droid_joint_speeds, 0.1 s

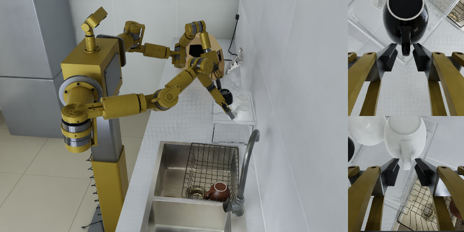R joints -6 105 50 -30 24 78 26, 614 54 184, 52 21 -83, 38 -93 0, 31. L joints 16 58 -53 -91 -67 106 -7, 547 308 182, 29 -36 -89, -78 -63 0, 31. Camera 465 -1313 1093, -9 82 -56, 99 10 0

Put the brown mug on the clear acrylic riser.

[0.07, -0.07, -0.01, -0.25, 0.06, 0.28, 0.02, 0.64, -0.11, 0.01, -0.01, 0.09, -0.10, 0.10, 0.03, 0.64]
